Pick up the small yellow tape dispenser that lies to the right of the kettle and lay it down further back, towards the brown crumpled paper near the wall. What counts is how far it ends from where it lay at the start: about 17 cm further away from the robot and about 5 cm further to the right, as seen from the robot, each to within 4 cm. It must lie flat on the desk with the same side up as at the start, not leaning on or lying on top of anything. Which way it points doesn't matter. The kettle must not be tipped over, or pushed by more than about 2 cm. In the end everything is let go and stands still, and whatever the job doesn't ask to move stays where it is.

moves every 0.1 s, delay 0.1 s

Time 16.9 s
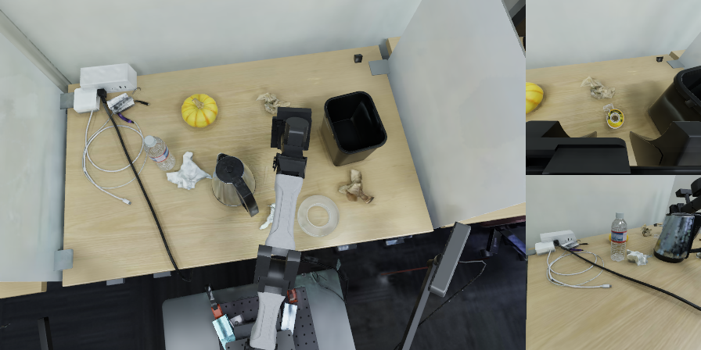C573 R522748358503560580600500496062

R501497501
R501497501
R501497501
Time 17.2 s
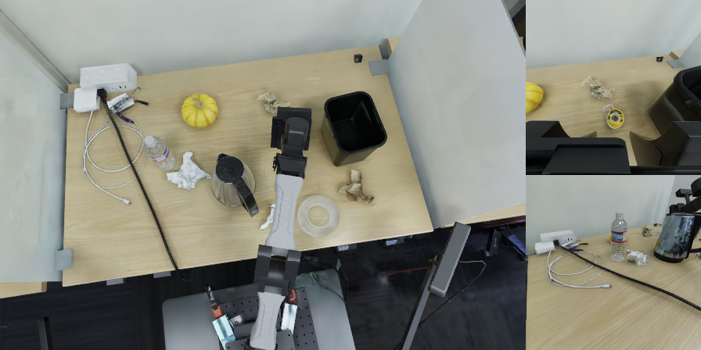C573 R522748358503560580600500496062

done
